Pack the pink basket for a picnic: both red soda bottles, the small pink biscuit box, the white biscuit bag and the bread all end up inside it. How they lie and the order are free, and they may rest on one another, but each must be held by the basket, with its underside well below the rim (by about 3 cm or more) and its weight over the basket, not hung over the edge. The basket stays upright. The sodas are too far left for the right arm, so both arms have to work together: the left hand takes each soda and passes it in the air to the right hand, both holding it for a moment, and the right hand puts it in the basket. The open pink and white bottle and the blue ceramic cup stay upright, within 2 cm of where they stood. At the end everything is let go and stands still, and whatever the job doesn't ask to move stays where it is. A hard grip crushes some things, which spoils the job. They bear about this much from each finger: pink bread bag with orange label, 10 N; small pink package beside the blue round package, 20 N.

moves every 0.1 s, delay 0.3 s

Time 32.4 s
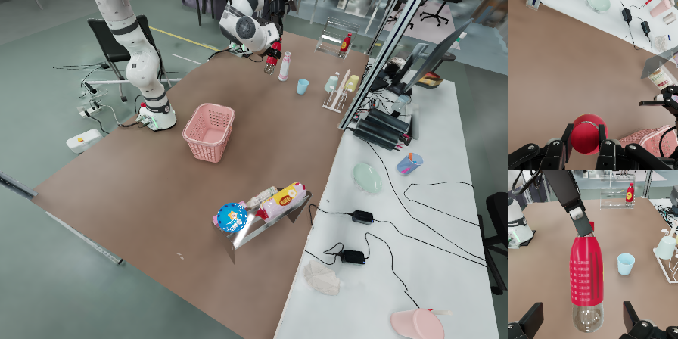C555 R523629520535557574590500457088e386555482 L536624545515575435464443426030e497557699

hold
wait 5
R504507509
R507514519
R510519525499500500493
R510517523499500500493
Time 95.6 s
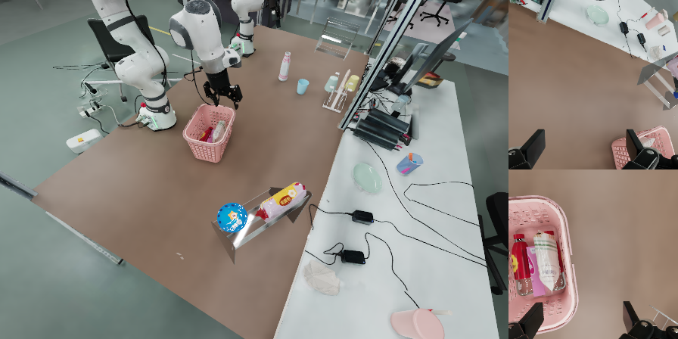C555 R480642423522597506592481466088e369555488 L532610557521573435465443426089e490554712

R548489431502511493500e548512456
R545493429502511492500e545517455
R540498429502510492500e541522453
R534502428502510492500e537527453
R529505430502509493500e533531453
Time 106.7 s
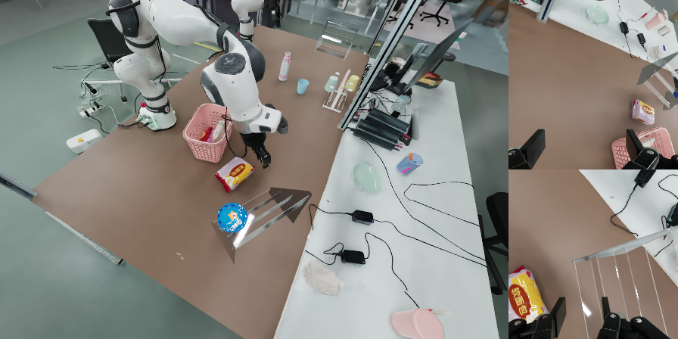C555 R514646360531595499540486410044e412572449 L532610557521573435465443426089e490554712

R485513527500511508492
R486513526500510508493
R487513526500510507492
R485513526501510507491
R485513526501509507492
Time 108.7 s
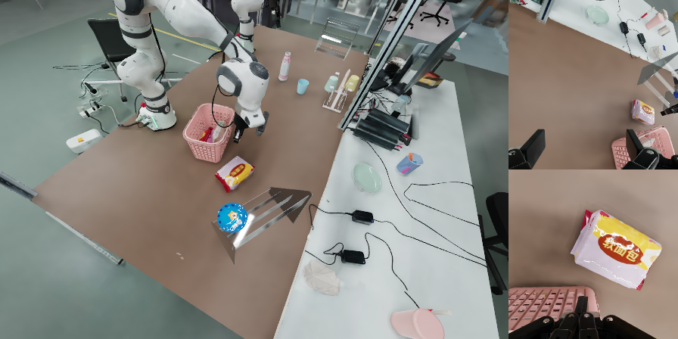C555 R487677410481598503479499402000e407563467 L532610557521573435465443426089e490554712

R499508505
R499507505501502500500
R499507505
R499506504500502500500
R500507504500502501500
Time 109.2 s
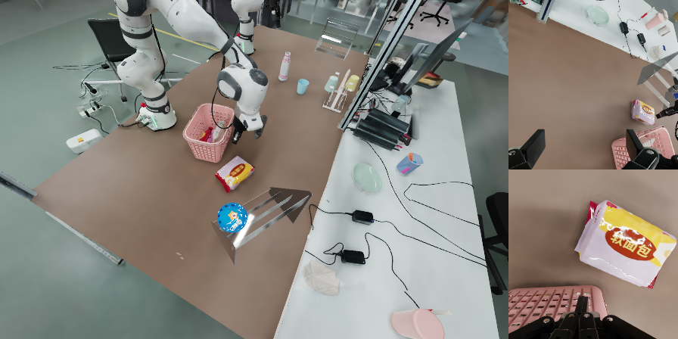C555 R485682413479598505476500403000e409563467 L532610557521573435465443426089e490554712

R501504503
R501502501
hold
hold
hold
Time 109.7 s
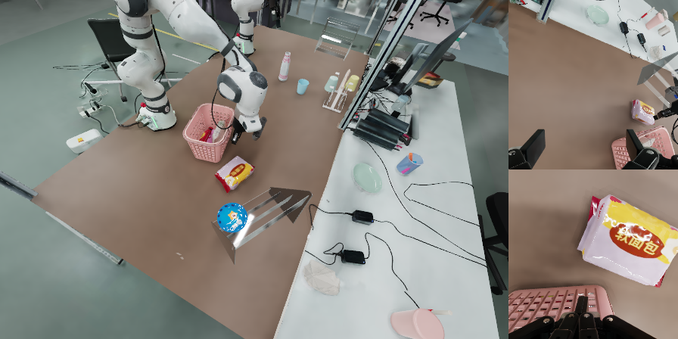C555 R484685415478597506474500403000e410564467 L532610557521573435465443426089e490554712

R498514501
R495529501
R495540500
R496537499
R497531500
R497530500
R499528500
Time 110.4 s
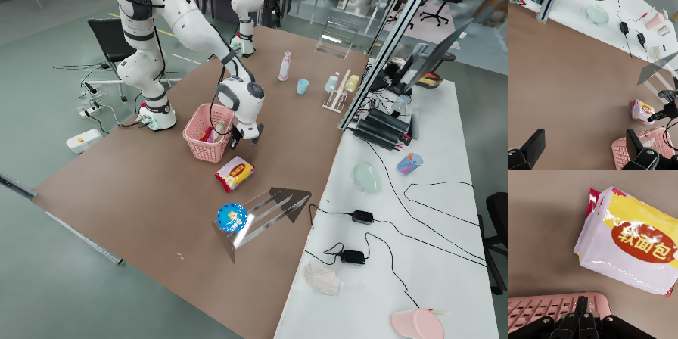C555 R482696415477597506474500404000e413566465 L532610557521573435465443426089e490554712

R501525500
R504522501
R505522501500501498500
R513513501500503497500
R519504501500505497500
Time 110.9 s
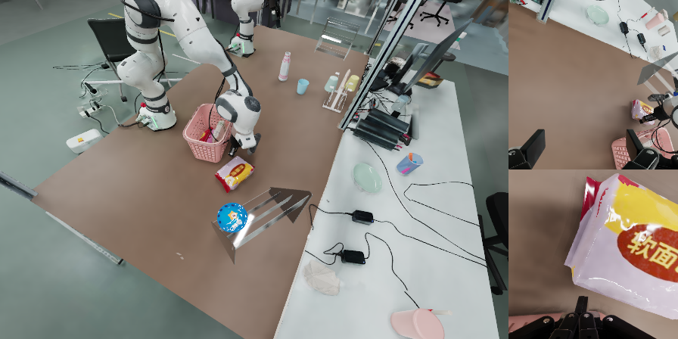C555 R481710415477597506474500404000e419570462 L532610557521573435465443426089e490554712

R523498501499506497500
R521501500499506497500
R520503498499506497500
R521502496499506497500
R521501494499505497500
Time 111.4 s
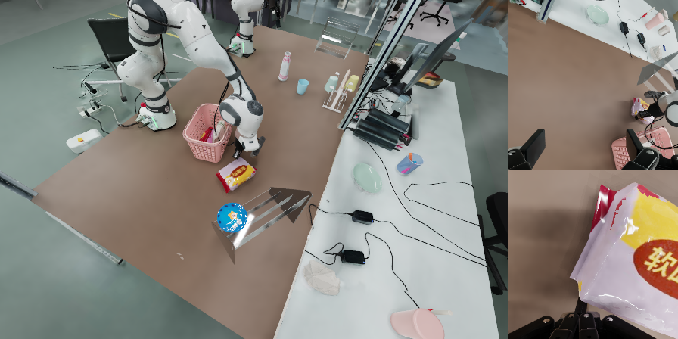C555 R488714416482598506466500406000e423573461 L532610557521573435465443426089e490554712

R520501494499505497500
R519501491499506497500
R519501490499506497500
R517501488499506497500
R516502487498506498500
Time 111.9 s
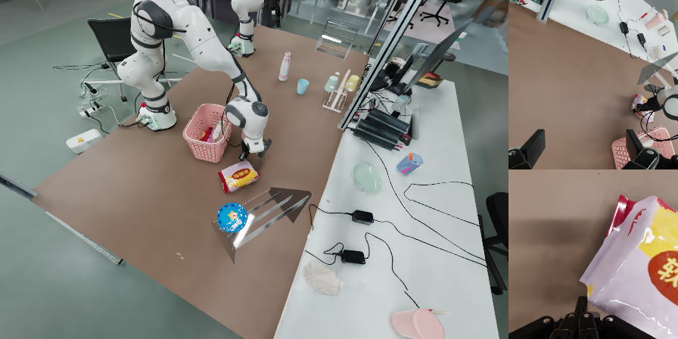C555 R498715413488599506457500410000e426576460 L532610557521573435465443426089e490554712

R515502485498506498500
R515501485498505497500
R513501484498505497500
R511501483498506497500
R510502481499506498500
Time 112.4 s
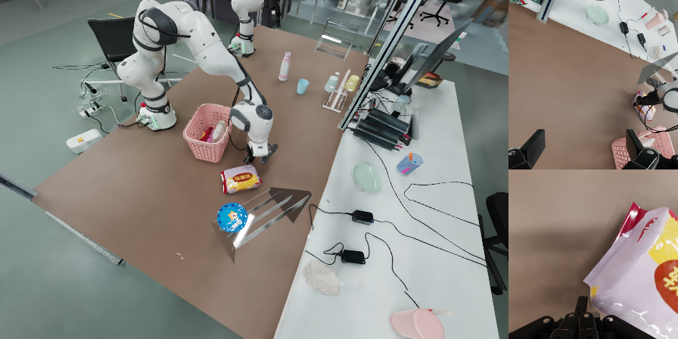C555 R506715407493600504447500415000e429580458 L532610557521573435465443426089e490554712

R509502481499506497500
R508501481498506498500
R506500481498505498500
R504493491499503499500
R501485501
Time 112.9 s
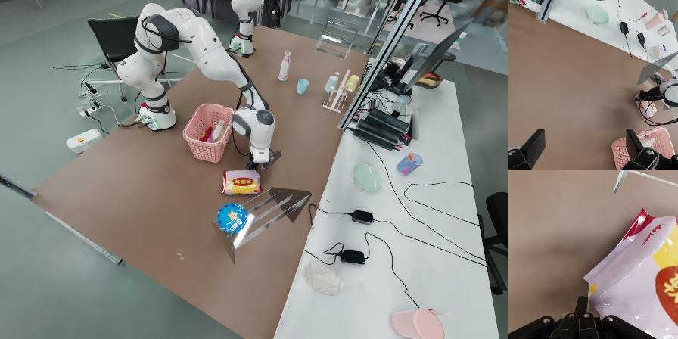C555 R511715398498600502438500421000e431584455 L532610557521573435465443426089e490554712

R500471506
R499464503
R488465494502501496516
R479471489504502492516
R470481486506503488538
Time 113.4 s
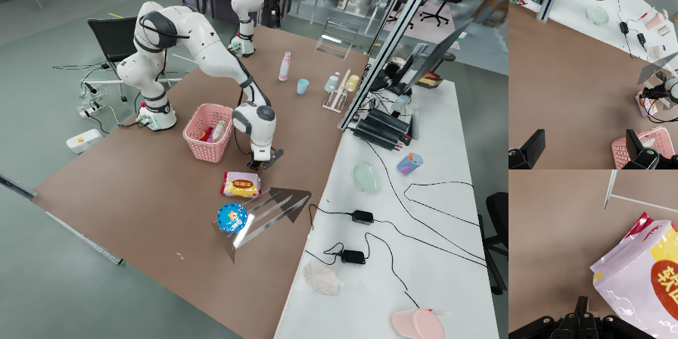C555 R513706395500600501435500424000e429581456 L532610557521573435465443426089e490554712

R471487487507503487529
R480494492505502490521
R480493490505502490536
R481492491505502490528
R477492489505502490524
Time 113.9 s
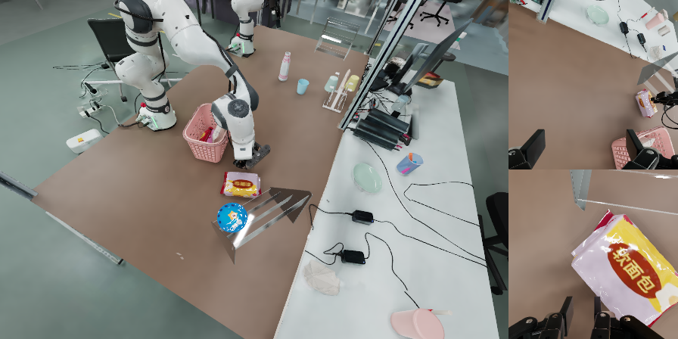C555 R501694389516598509433517428032e416571455 L532610557521573435465443426089e490554712

R487495494503501495518
R494496499503501496533
R494497498502501495525
R488496494502501494524
R490496496502501496515
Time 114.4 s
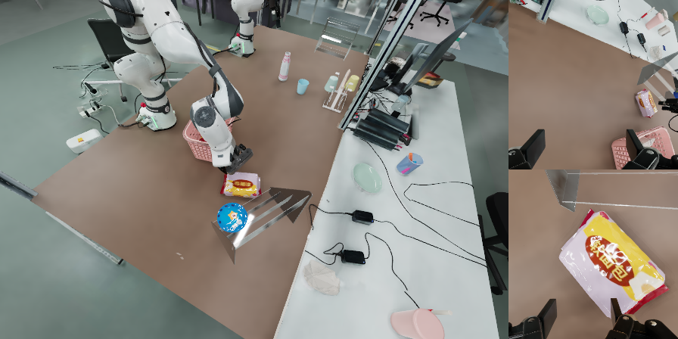C555 R492690384529594516434532432064e408568453 L532610557521573435465443426089e490554712

R496497499502501497507
R496498498502501497500
R494498497502501497500
R493497497501500497500
R495497498501500497500
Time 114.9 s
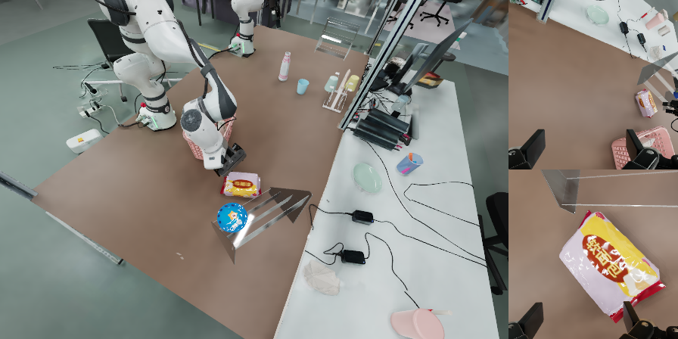C555 R488689382536592518435539435088e405567453 L532610557521573435465443426089e490554712

R497499500
hold
hold
hold
hold
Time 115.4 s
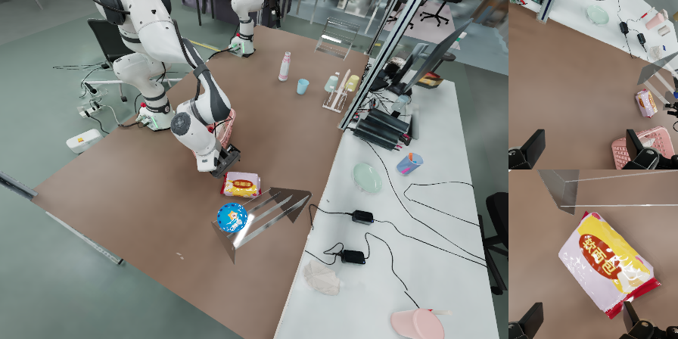C555 R485687380539590520436542436088e404566452 L532610557521573435465443426089e490554712

hold
R504507487502502495500
R508513474504504489500
R506514475504503490500
R508513477504503491500
R513509477504504489500
